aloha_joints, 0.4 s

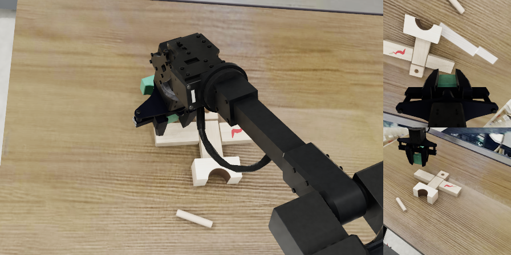R joints 21 14 18 1 57 0, 297 118 62, 0 1 -100, -37 93 0, 28. Camera -8 212 738, 39 -16 -90, -6 -99 15
[0.375, 0.241, 0.316, 0.012, 0.996, -0.008, 0.50]

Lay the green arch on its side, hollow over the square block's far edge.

[0.295, 0.283, 0.276, 0.009, 1.008, -0.367, 0.30]
